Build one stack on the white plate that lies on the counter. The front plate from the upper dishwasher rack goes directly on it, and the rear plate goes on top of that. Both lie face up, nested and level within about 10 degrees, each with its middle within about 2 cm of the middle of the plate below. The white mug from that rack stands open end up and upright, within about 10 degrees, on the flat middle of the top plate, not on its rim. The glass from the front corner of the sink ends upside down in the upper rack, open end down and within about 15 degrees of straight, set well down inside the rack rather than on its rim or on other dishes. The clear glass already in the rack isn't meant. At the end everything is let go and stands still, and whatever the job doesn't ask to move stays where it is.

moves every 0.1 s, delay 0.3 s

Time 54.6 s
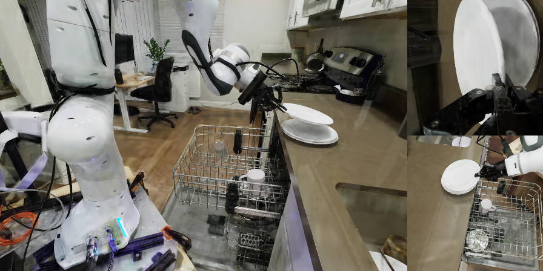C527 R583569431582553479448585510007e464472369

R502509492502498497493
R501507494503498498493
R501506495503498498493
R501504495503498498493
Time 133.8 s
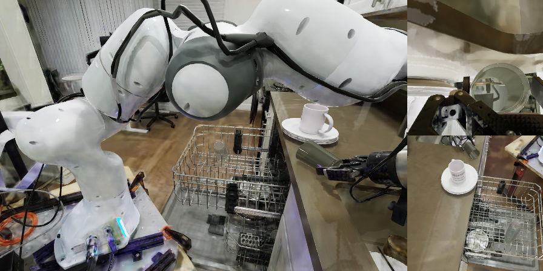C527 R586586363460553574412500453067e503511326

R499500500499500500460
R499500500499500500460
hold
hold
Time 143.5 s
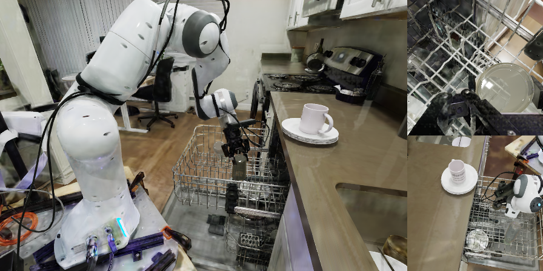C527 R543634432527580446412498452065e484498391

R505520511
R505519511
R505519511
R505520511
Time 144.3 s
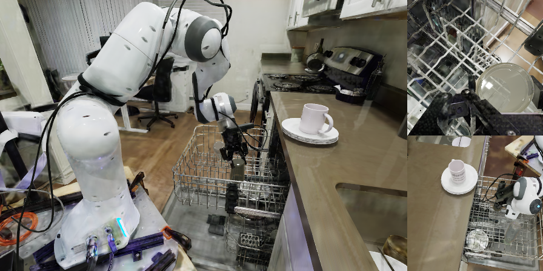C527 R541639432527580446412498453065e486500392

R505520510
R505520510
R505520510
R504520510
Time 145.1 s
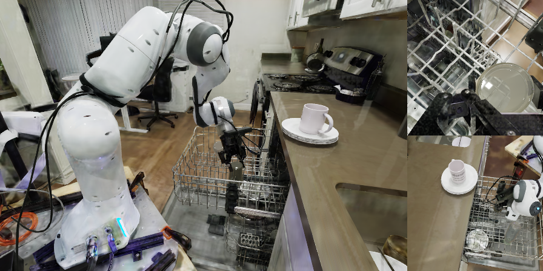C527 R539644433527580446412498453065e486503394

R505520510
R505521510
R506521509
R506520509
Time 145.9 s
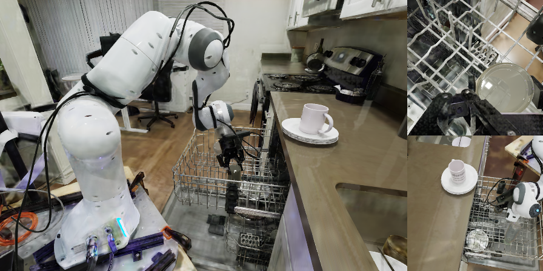C527 R538649433527580446412498453065e487506395

R507521509
R507521509
R507521509
R507522509
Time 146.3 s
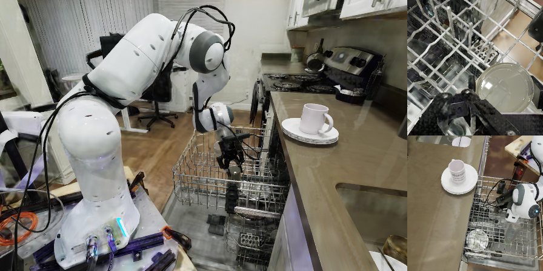C527 R538652433527580446412498453065e488508396

R507521509
R506521508
R505521507
R505520506
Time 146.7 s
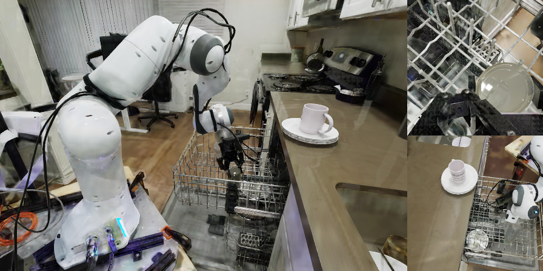C527 R538653434527580446412498453065e488509397

R500500500500500500490
R500500500
hold
hold
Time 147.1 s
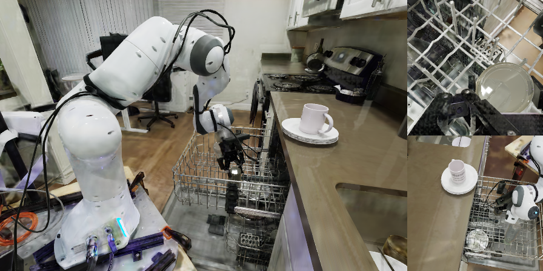C527 R539653434528580447412499452065e488510397

hold
R499500499500500500514
R499500499500500500513
R499500499500500500513
R499500500500500501507
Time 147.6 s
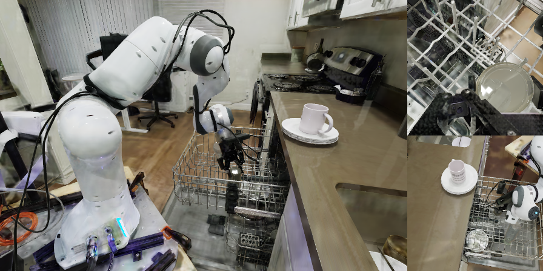C527 R539653434528580447412499452065e488510398

R497500501
R497500501
R498499501
hold
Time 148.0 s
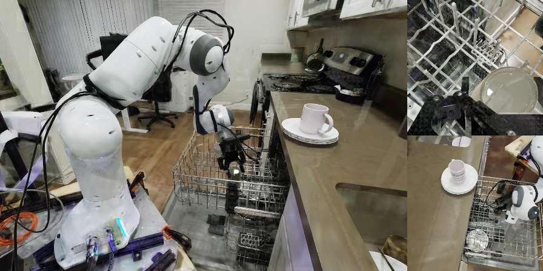C527 R539653434528580446412499452078e488510398

hold
hold
hold
R499489502
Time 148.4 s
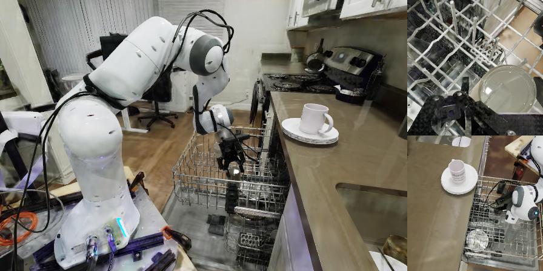C527 R539653434528580446412499453078e488510398

R498479503
R498470505
R497463505
R492455508
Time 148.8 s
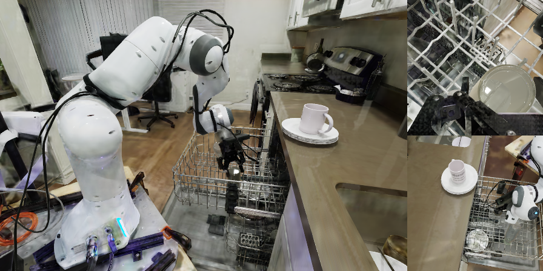C527 R539653435527580447412498452078e487509398

R487450511
R481445518498501499507
R478442522498500499507
R477440526498500499509
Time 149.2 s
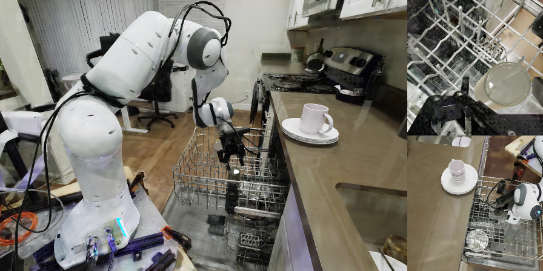C527 R539643440527581448412499452078e484504397

R478440527
R486456517
R494473507
R499488498497501499500
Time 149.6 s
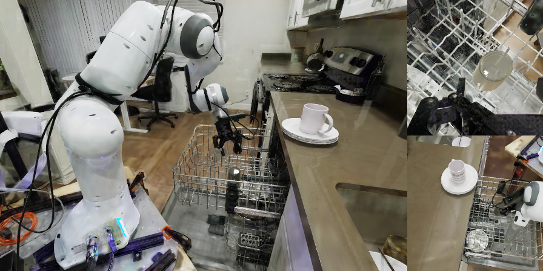C527 R532627449527581449412499452089e479498396

R502496494497501500500
R502499496
R502499499
R502500501
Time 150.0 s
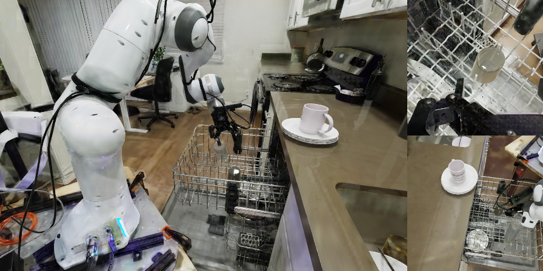C527 R530621451528580447412499452089e476494396

R501500502
R500501502
R500502502
R499502501
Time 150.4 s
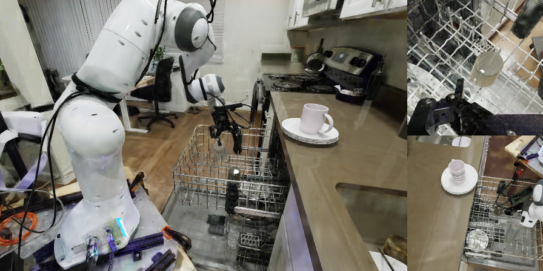C527 R530620450528580447412499452089e476494396

hold
hold
hold
hold
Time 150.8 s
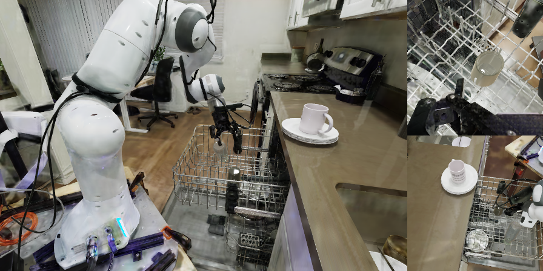C527 R530621451528580447412498452089e476495396

hold
hold
hold
hold
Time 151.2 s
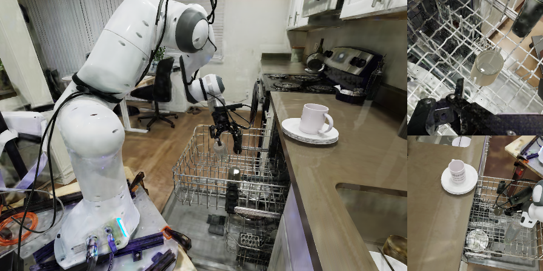C527 R530621451527580447412498452089e476495396

hold
hold
hold
hold
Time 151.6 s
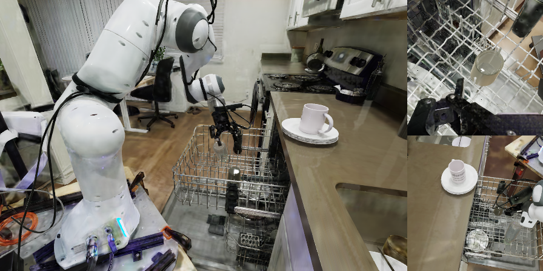C527 R530621451527580447412498452089e476495396

hold
hold
hold
hold
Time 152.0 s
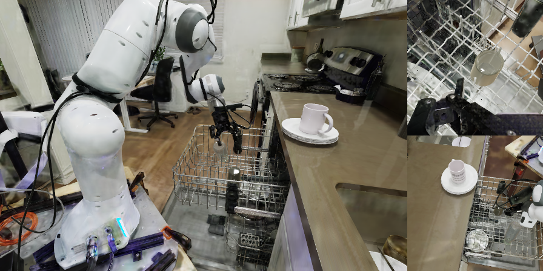C527 R530621451527580447412498452089e476495396

done
